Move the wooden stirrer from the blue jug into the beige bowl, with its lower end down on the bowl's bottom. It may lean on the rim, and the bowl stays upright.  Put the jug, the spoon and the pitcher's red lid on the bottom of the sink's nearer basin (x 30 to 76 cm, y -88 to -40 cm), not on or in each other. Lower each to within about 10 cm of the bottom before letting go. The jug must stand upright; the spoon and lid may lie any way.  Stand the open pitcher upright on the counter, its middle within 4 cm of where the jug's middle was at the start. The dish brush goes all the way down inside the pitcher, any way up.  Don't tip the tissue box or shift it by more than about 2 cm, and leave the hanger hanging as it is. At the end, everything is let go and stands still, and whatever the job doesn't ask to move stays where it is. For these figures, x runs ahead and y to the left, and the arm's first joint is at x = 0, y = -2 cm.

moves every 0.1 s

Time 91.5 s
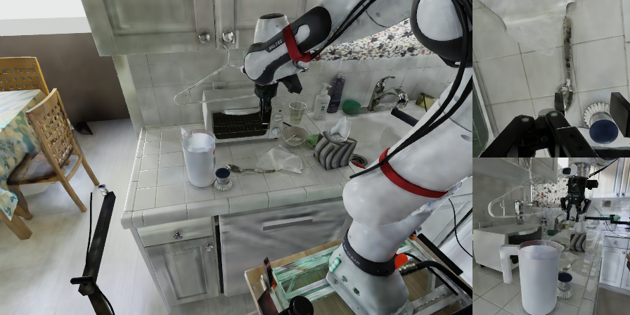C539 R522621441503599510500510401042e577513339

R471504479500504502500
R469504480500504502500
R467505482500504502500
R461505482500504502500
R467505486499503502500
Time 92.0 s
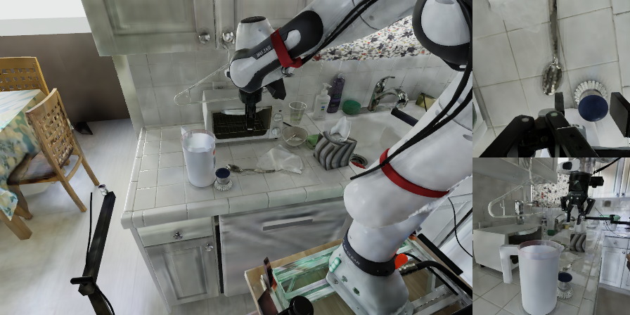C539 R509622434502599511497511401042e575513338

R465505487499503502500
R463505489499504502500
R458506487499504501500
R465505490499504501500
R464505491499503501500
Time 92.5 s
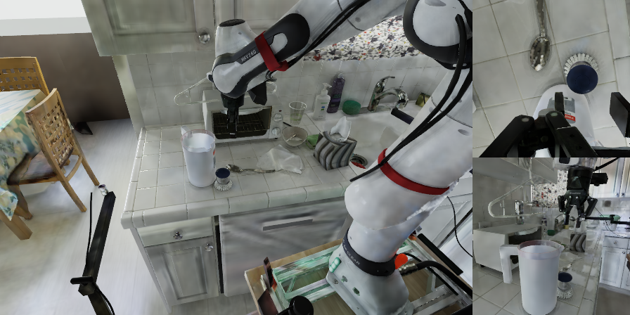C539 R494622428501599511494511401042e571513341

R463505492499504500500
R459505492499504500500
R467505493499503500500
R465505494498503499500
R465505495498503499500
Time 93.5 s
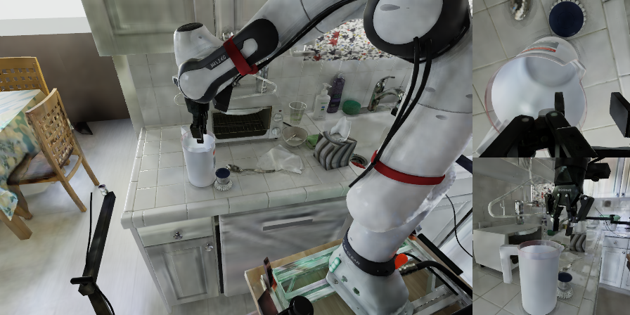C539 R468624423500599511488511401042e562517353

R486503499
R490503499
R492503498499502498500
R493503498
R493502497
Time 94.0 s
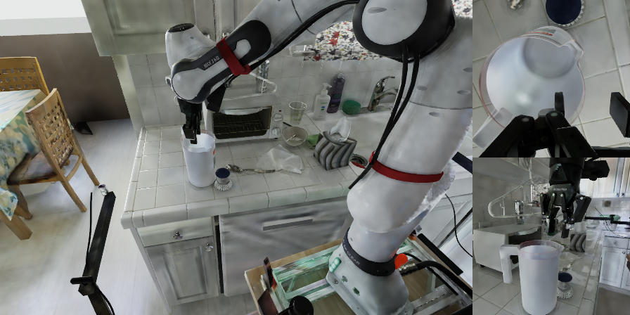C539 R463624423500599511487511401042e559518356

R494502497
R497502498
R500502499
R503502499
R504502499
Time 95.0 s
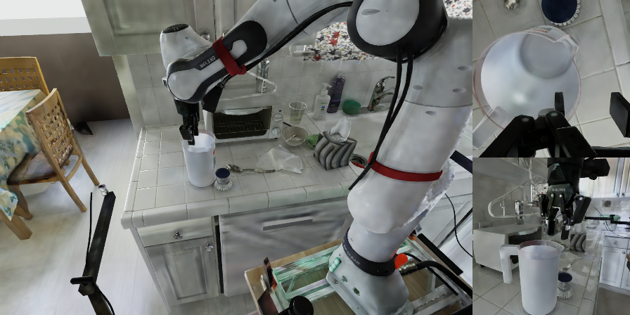C539 R462625422502599510486510401042e558519357

hold
R497512500
R494523500
R494522499
R493526501
R494525503
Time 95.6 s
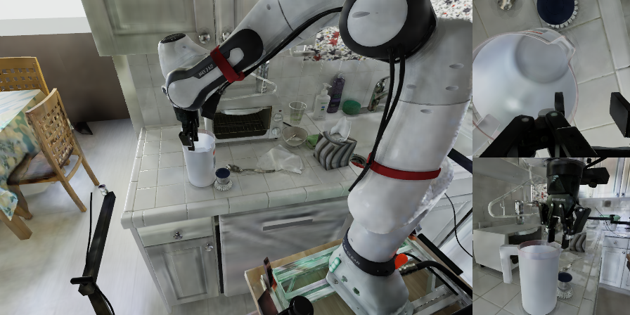C539 R461631421504599509486510401042e556521360

R496524505
R497519504
R498517503
R498514502
R498512502
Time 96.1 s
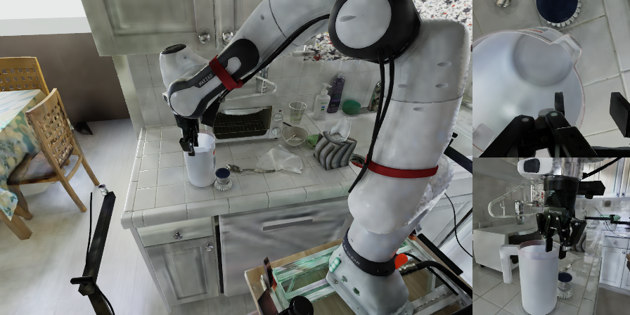C539 R460637423504600509486509401042e553522363

R499512501
R499512501
R500512501
R500511501
R500509500
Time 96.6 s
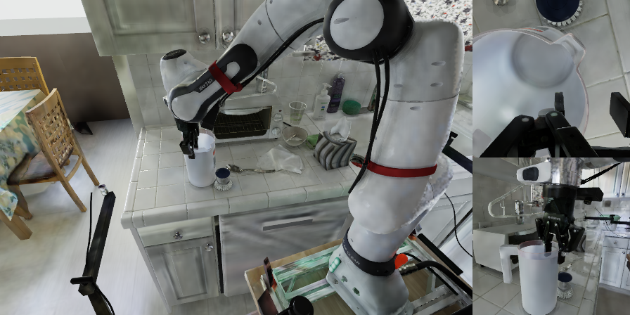C539 R460640423504600509486509401042e552524365

R500506500
R501504500
R501502500
R501502500
R502502499
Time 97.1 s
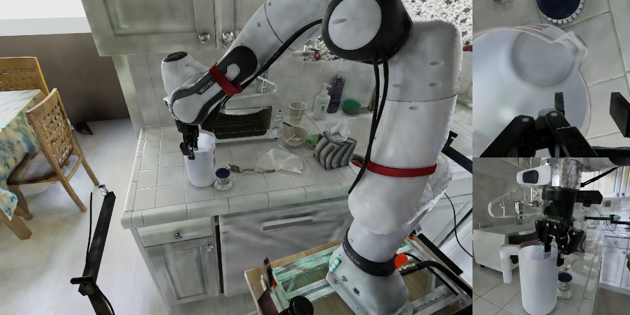C539 R460642423502600509486510401042e552524365

R502500499
R502498499
R502497499
R502496499
R502497499
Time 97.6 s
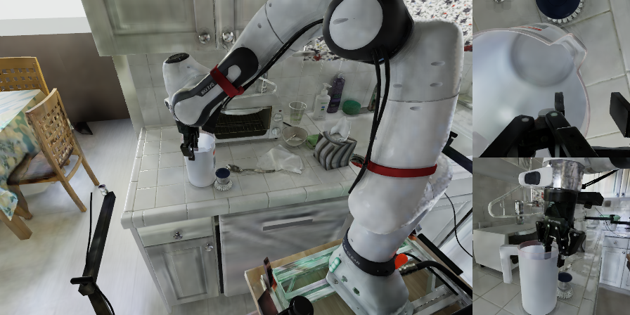C539 R460642423501599510486510401042e552523365

R502498499
hold
hold
hold
hold
hold
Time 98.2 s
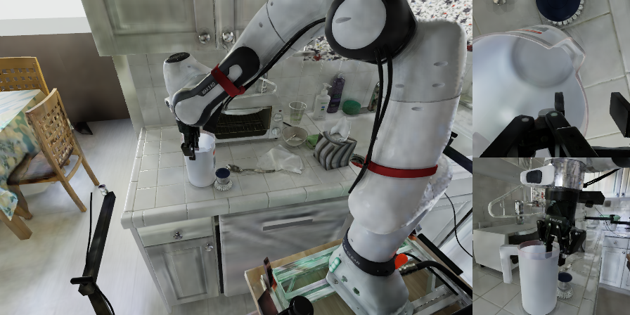C539 R460642423502599510486511401042e553523364

R499500500500500500460
R499500500500500500460
R499500500500500500461
R499500501500500500470
R499500501500500500480
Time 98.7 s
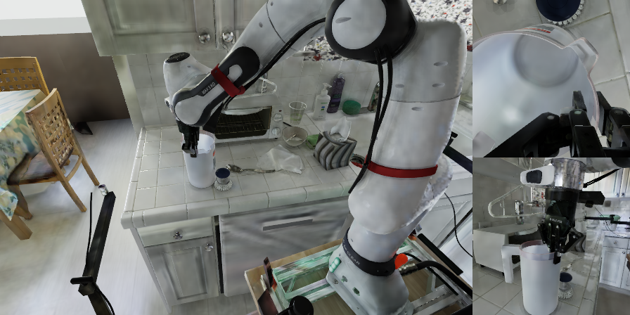C539 R460642423502599511486511402010e553523364

R499500500500500500490
R499500500500500500490
R499500500500500500490
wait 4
R499493500
R499486500
R499478501
R500471501
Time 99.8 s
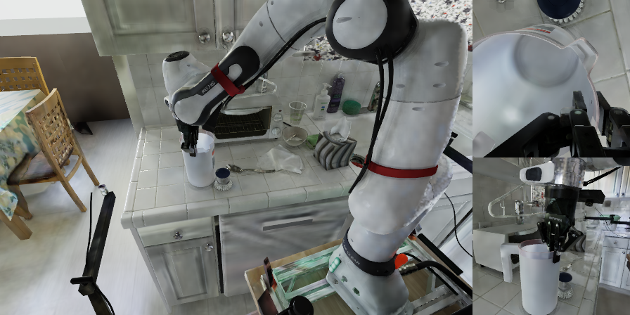C539 R460640423501599511486511402010e553523363

R501474500
R502480498
R502488496
R502493495497500500490
R502494495497500500490
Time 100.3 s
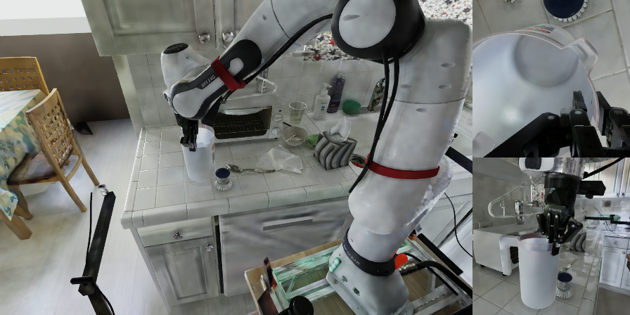C539 R460635424501599512485512402010e554522362

R501494496
R500495498
R500496499
hold
hold
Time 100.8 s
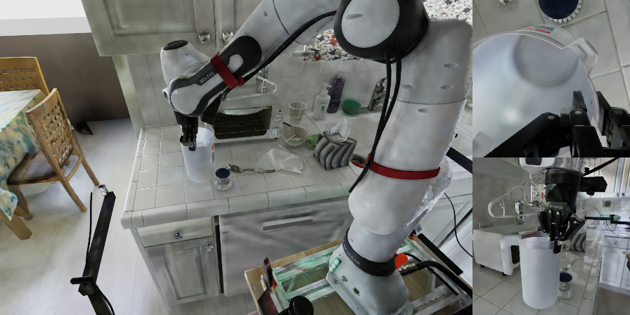C539 R460634423501599511486511402010e555521361

R501501502
R501501502
hold
hold
hold
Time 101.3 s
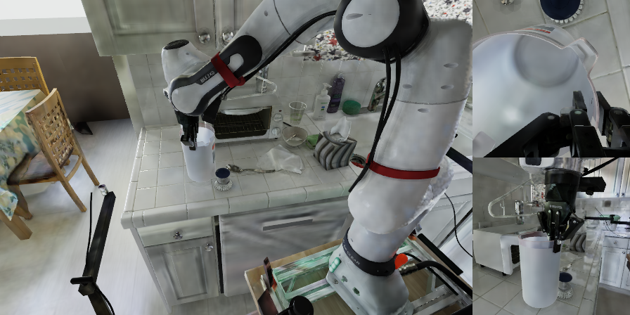C539 R460634423501599511486511402010e555521361

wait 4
R487501492
R475500483
R464499476
R456499472
R453500473
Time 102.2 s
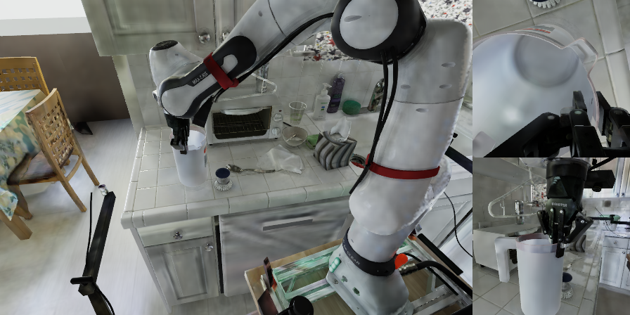C539 R452633415500600509488509401010e552522361

R453501476
R454501479502502498490
R454502481502502498490
R465503489502503498490
R467506491502503499490
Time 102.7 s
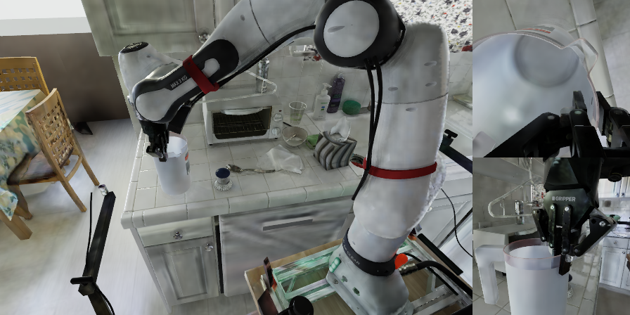C539 R438632404500600507488507401010e545526363

R471508493503503499490
R472508493503503499490
R477508495503502498490
R484512499503502498490
R490515504504502499490
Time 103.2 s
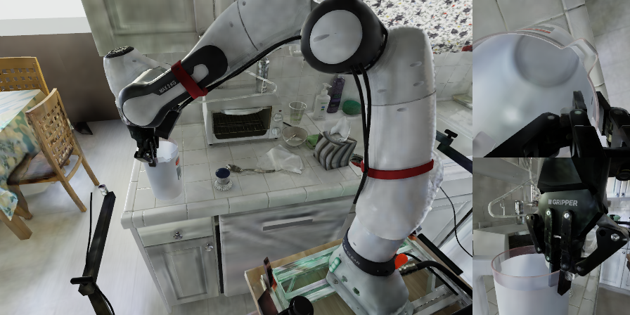C539 R431634400500600507488507401010e540530364

R494517506504503499490
R495515506504503499490
R494514506504502500490
R493513506504502500490
R492513507505502501490
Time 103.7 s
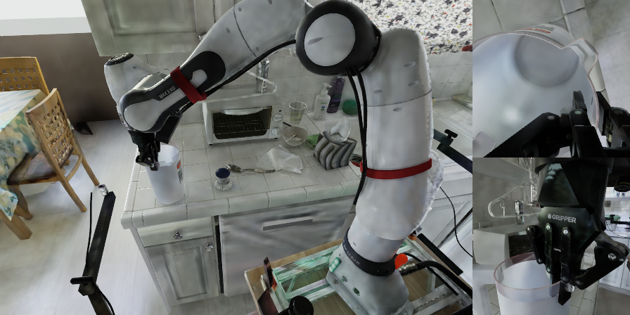C539 R432638400502600506488506401010e539531366

R492514507505502501490
R492513507505502501490
R493511506504502501490
R493508506504502501490
R493506506505502501532
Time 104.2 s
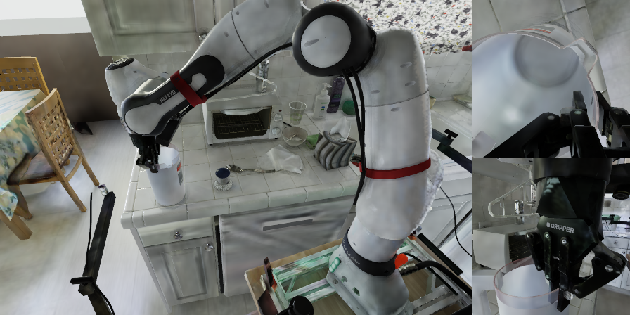C539 R431640400502600506488506401010e538532366

R493505506505502501532
R493505506505502501531
R495505504504501501522
R496505503502501500513
R498505502
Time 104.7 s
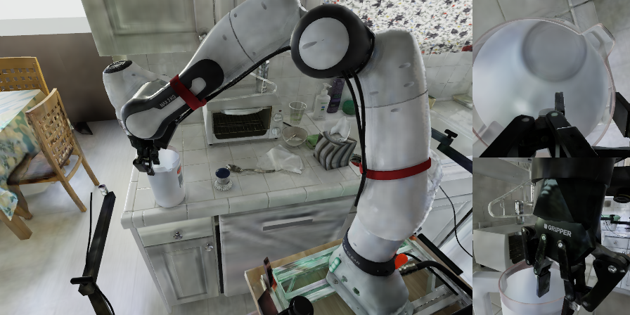C539 R430640402501599510486510402042e537532366

R499503501
hold
hold
hold
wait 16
R501485498
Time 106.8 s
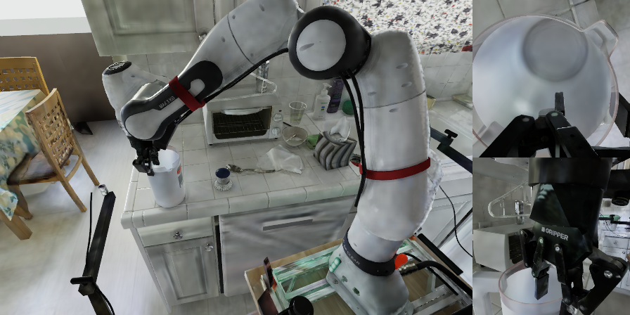C539 R429641402502599510486510402042e537533366

R501471497
R508454497500503500500
R516442498499507501500
R530455502498513502508
R542473506497518503508
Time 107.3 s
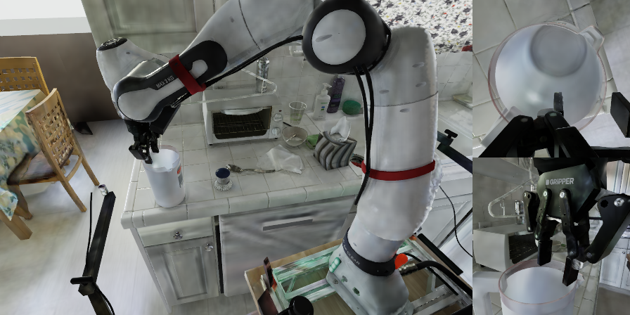C539 R432627403502599511480511403047e542528362

R542491507497517502506
R547505508497518502505
R548509509498520503505
R540508507498518504500
R542509510499520504505
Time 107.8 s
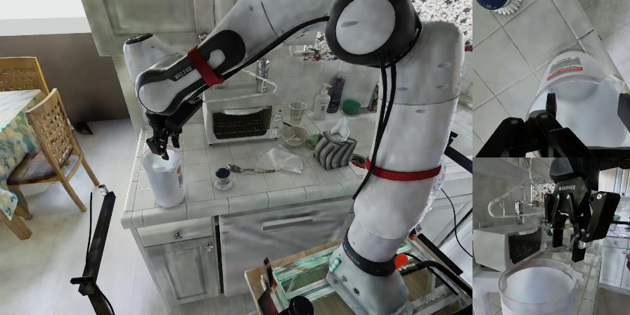C539 R447628407504600507460508409055e549523359

R543510511499521505505
R535509509499518504500
R536513511499519504504
R536516513499521505500
R530514511499518505500
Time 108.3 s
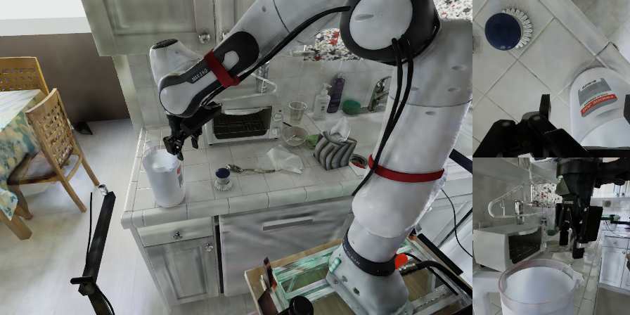C539 R459633411504600505441506420064e554520357

R531518513499520505506
R531521515499521504506
R525517512499519504500
R526521515499519504504
R525525516499521504500
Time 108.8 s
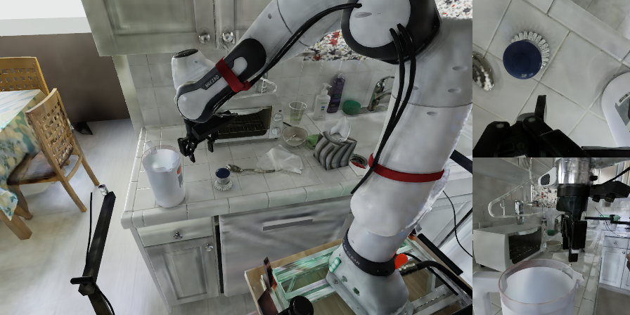C539 R469640417504600503425505434072e556520358

R521522515499518504505
R521525515499518504510
R517525515499518504509
R515525514499517504509
R512522512499515504500
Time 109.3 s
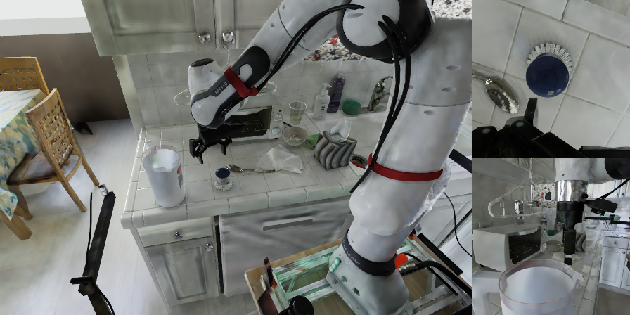C539 R477648422503600502413504450084e557520360

R509519511499513504500
R507516509499511504500
R506513508499509503500
R505511507499508503500
R504510507499508503500
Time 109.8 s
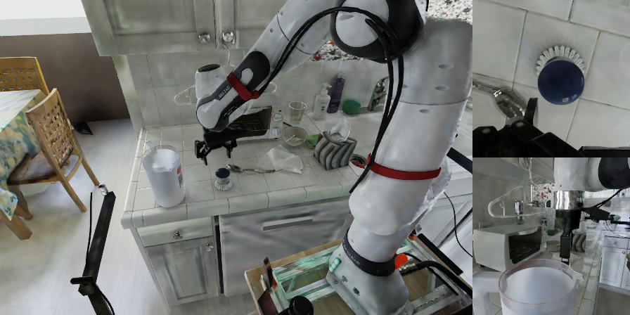C539 R481652425503600500409503459084e556521363

R504510507500508504500
R504511507500508504500
R504510506500507503500
R502508505500505503500
R500505504500504503500
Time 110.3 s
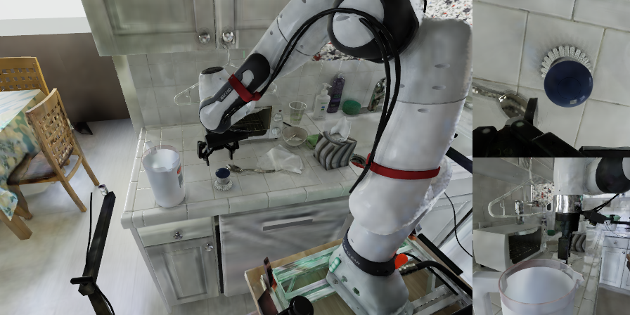C539 R482655426502600500407502463084e556522364

R499504503500504503500
R499503503500503503500
R499503503500503503500
R500503503500502502500
R501503502
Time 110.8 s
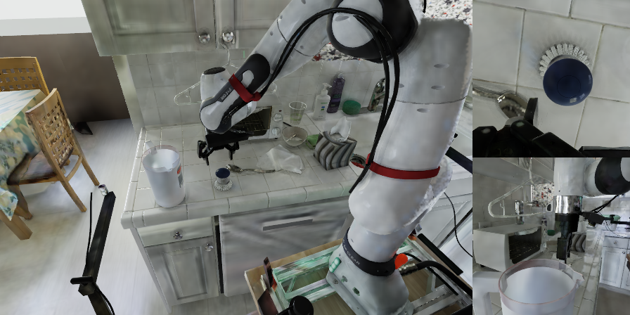C539 R482655427500600500406500465084e556522364

hold
hold
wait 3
R503509502
R507518504
R507517504
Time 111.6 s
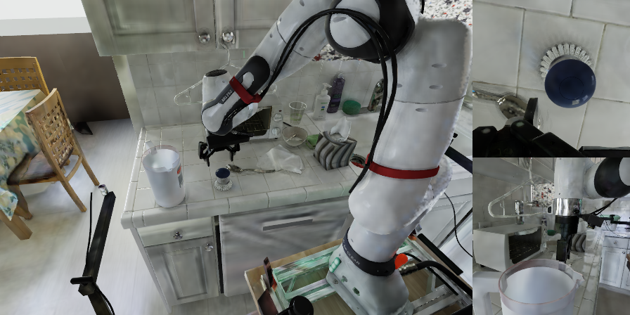C539 R483658427500600500406500466084e556522365

R506522504
R504522504
R503521503
R503518503
R502515503
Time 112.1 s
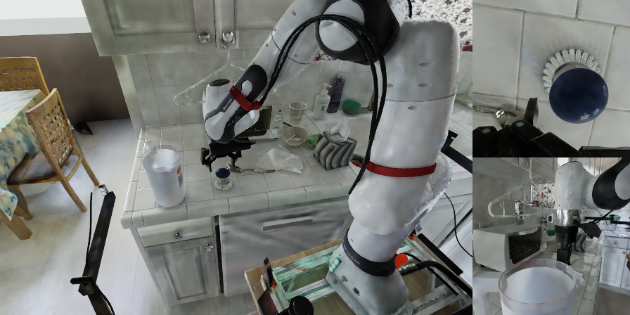C539 R484665427499600499405499468084e554525369

R502512504
R502511504
R502511504501498499500
R502511504502498499500
R501511503502497499500
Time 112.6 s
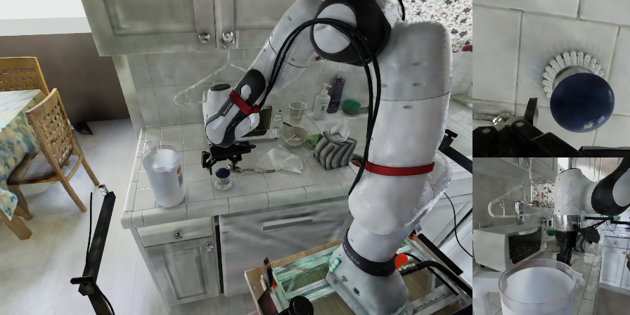C539 R484669428498600498405498468084e552526371

R501508503502497498500
R501505503502497498500
R501502503502497498500
R501501503502498498500
R501500503502498498500
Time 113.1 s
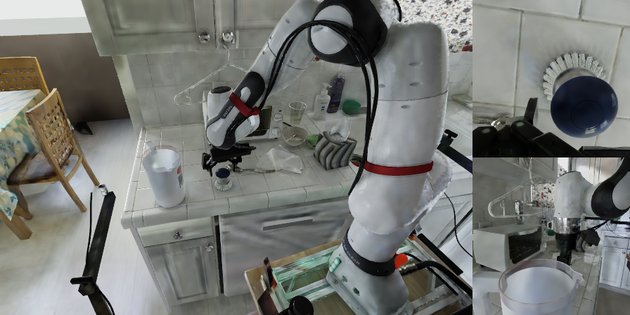C539 R484671427499600499405498467084e552527372

R501500503502498498500
R500500503
hold
hold
hold
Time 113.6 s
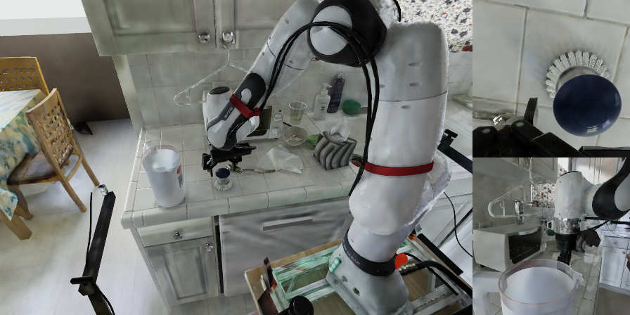C539 R485671428500600500406500466084e551527372

hold
hold
hold
hold
hold
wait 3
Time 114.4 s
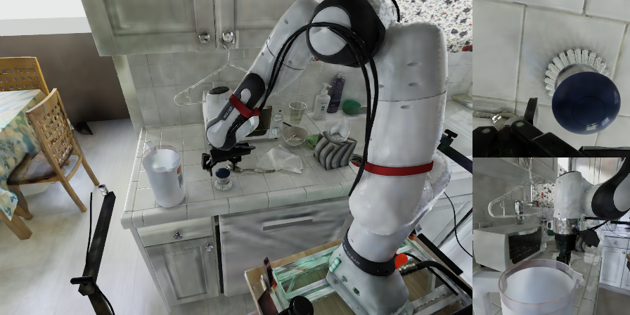C539 R484671428500600500406500466084e551527372

hold
R501500499499500500460
R501500499499500500460
R501500499499500500460
R500500499500500500460
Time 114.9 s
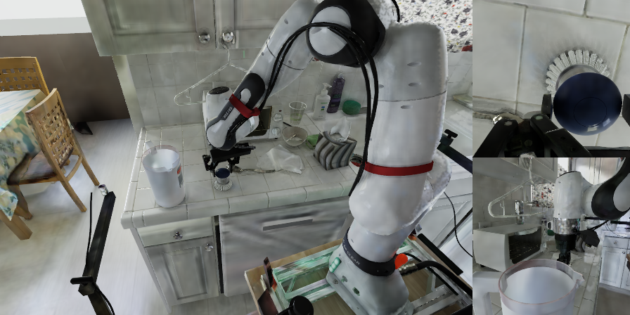C539 R484671428500600500406500466060e551527372

R500499500500500500460
R500500499500500500460
R500500499500500500460
R500500499500500500460
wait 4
R500487499
R500474499
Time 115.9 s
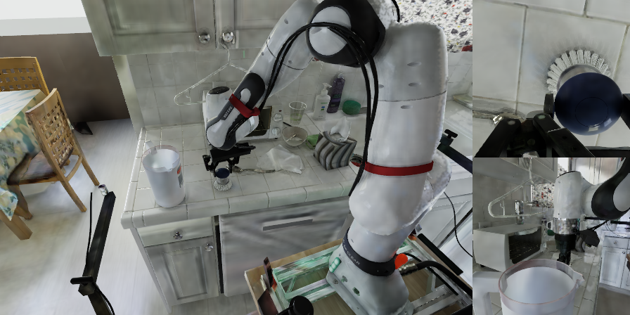C539 R484670428501600500406501466058e552527371

R496455498
R491439496
R487434492
R485436490
R489456490
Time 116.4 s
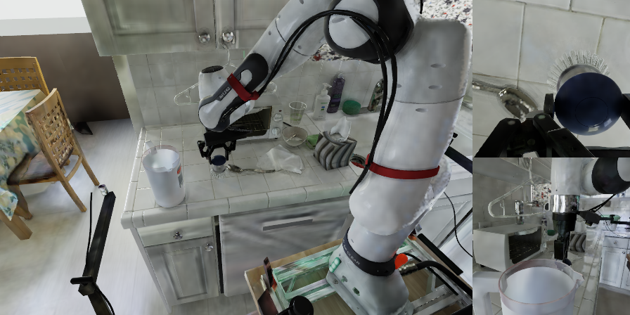C539 R481653428502600501406502466058e556522365

R494474492
R498489493
R499497495
R499498495
R499498496
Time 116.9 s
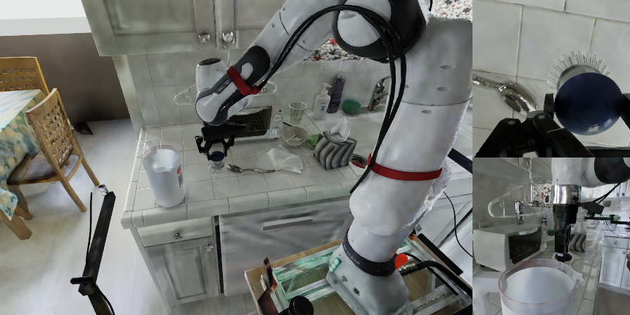C539 R480649427501600501406502466058e557521362

R499498496
R500498497
R501498498
R501498499
R502498499
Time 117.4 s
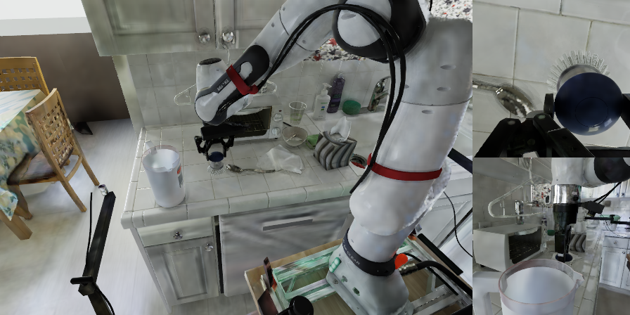C539 R479649427500600500406500467058e557521362

R502498499
R502498499
R502499499
hold
hold
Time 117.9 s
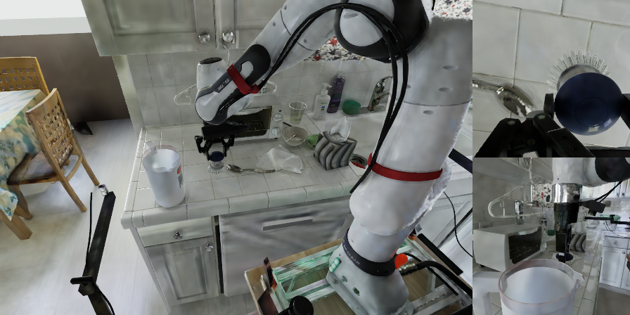C539 R480648426500600500406500466058e558520361

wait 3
R493489500
R486477498
R475460496
R466446494
R460439493
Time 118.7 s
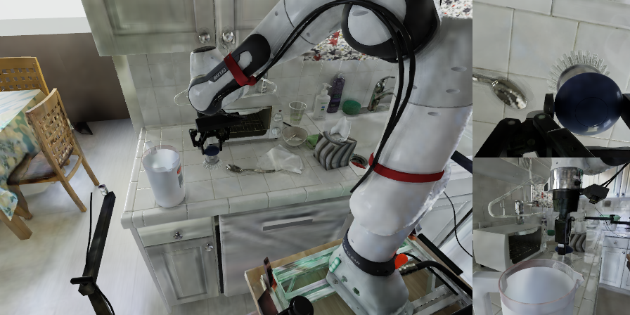C539 R474638424500600500407500464058e559519358

R458437493
R454441493
R451445493
R450458494499503500490
R449469495499503500490
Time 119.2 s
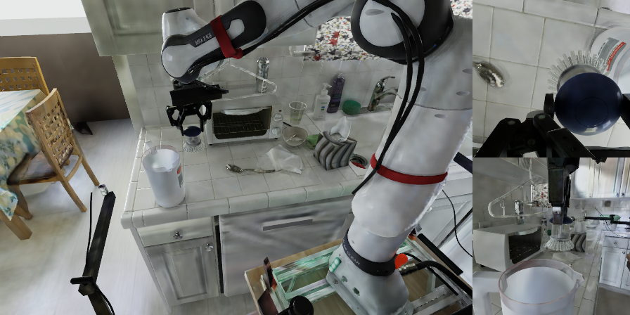C539 R460615419499600501407499463058e558518355

R450481497499504499490
R447494499499504499490
R447503501500504498490
R451508503500504498490
R457510505501504498490
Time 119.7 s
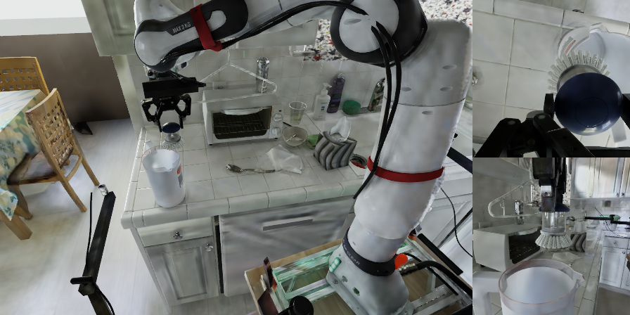C539 R445610414498600498407497463058e551522359

R464510507502504498490
R470509509502503498490
R474508509503503497490
R478507509503503497490
R480507509503504497490
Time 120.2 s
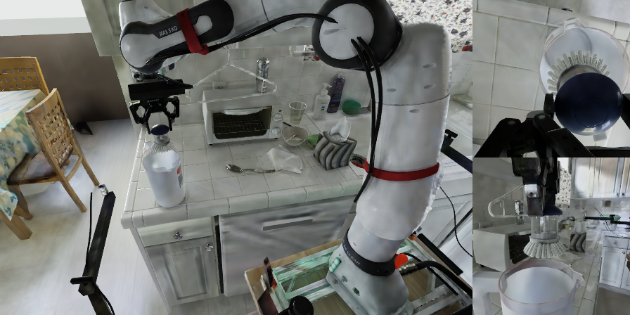C539 R437611413498600497407497463058e546526362

R481508509503504498490
R482508509503504498490
R482509508503504498490
R485508509503504498490
R488508509503503498490
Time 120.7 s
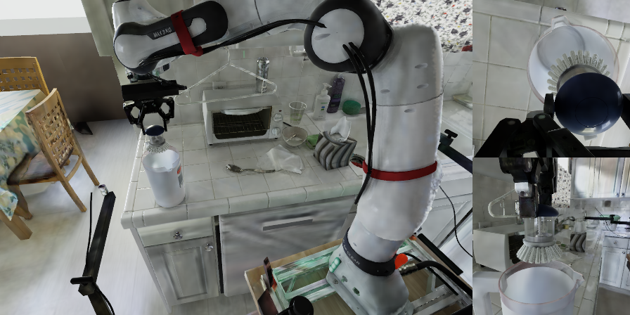C539 R434611412498600497407497463058e543528363

R490508510503503498490
R492507510503503497490
R493507510503503497490
R493507510503503498490
R492507508503503498490
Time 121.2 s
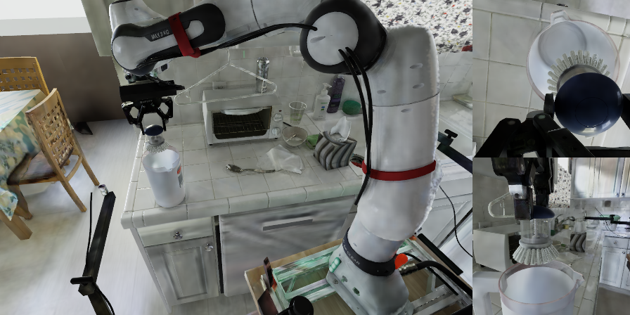C539 R433612414499600499407499464058e542529364

R494506505502502499490
R497503503
hold
R501497501
R503497500
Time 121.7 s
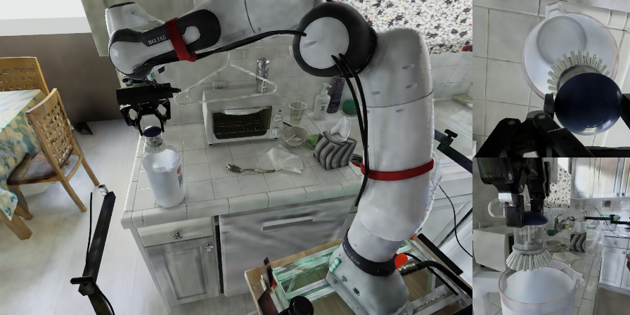C539 R431613415500600500406500466058e540531365

R503498500
R503499499
R503499499
R503499499
R503499499
R503499499
R503499499
R506513495
R508528491
R508542491
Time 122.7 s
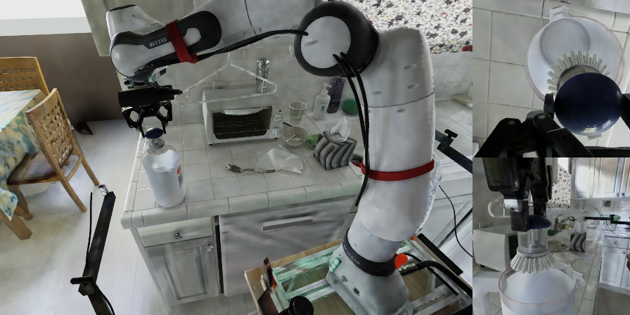C539 R432616414501600500406501465058e540530365

R505550493
R502543496
R500541499
R496538500
R494536501
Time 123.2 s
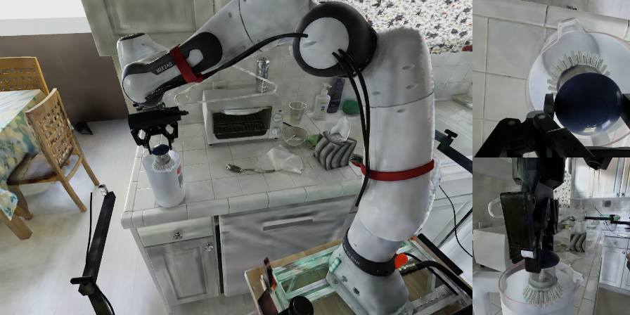C539 R435631412502600499406501465058e540531365

R493528502
R493525502
R492522503
R492521503
R492518503
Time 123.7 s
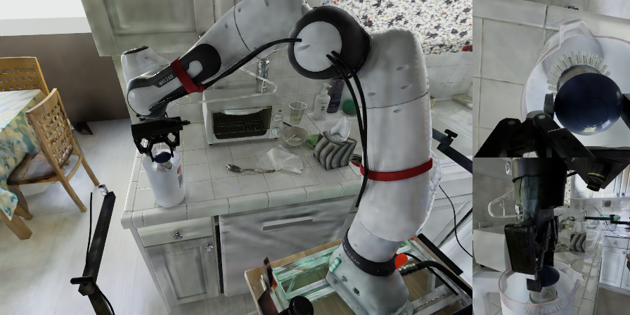C539 R435638412502600499406501465058e538532367

R492517502
R492516502
R492516502
R492516502
R492516502
